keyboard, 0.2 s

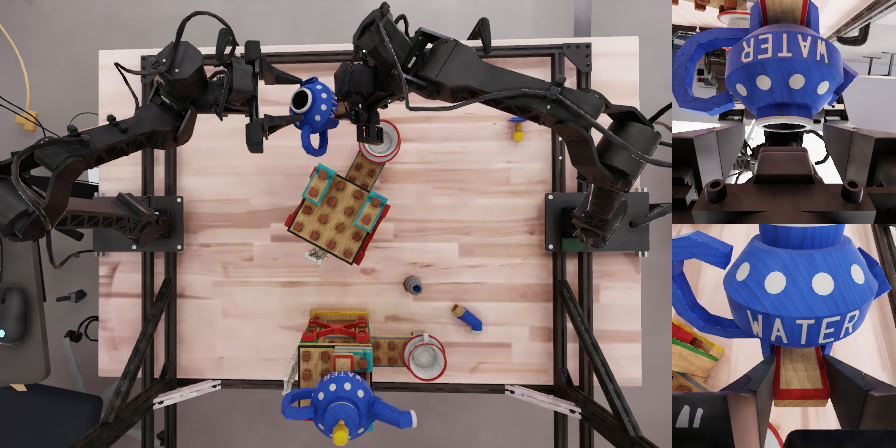R -26 723 223, -66 75 -9, -4 8 100, 31. L -107 671 225, 98 19 2, -4 9 100, 63. Camera 850, -5 100 0, 100 5 0

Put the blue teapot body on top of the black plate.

R> x11 L> d1 f3 l1 x33
